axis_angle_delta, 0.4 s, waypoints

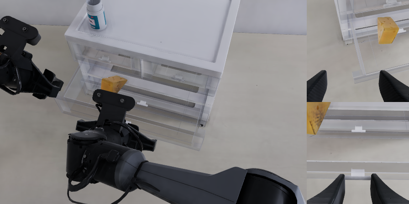R 310 71 110, 61 -15 -78, -24 -97 0, 29. L 368 235 207, 48 -26 -84, -47 -88 0, 59. Camera 8 -7 706, 53 3 -85, 5 -100 0

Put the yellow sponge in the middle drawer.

right position: 8.8 -2.1 0.1; rotation: -0.39 -0.44 -0.81 0.4; gripper: 1.8
left position: -1.7 4.4 0.7; rotation: 0.44 0.32 -0.84 1.3; gripper: 6.0
